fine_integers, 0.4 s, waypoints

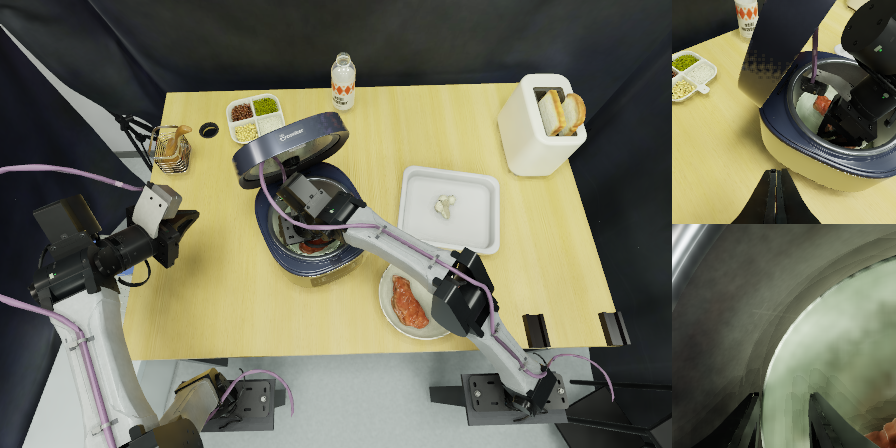R 353 173 120, 19 51 -84, 35 -83 -43, 25. L 304 318 324, 66 -55 -51, -64 -77 1, 0. Camera 17 57 939, 40 1 -92, -2 -100 -2
35336,17276,11979,-25838,-4026,-3760,2499,30391,31808,32379,23179,-8338,13233,0

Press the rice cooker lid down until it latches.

32893,15616,18641,-24883,-7210,-4145,2518,30399,31807,32387,23178,-8343,13238,0
